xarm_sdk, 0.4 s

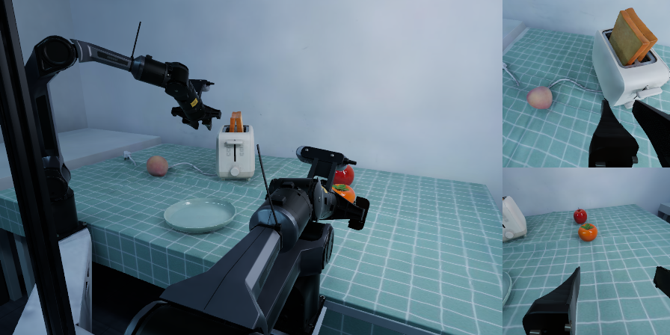R 170 -301 117, 92 -1 -40, -5 -99 -9, 100. L 397 156 202, 74 21 -64, 26 -97 -3, 36. Camera -426 -435 371, 85 44 -29, 46 -89 0
right.set_servo_cartesian([170.2, -300.6, 117.1, -167.4, -65.8, -14.6])
right.set_gripper_position(850)
left.set_servo_cartesian([397.1, 156.1, 202.0, -177.5, -49.9, 12.9])
left.set_gripper_position(305)

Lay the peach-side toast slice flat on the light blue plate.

left.set_servo_cartesian([451.7, 134.1, 192.1, -176.1, -58.0, 19.5])
left.set_gripper_position(302)
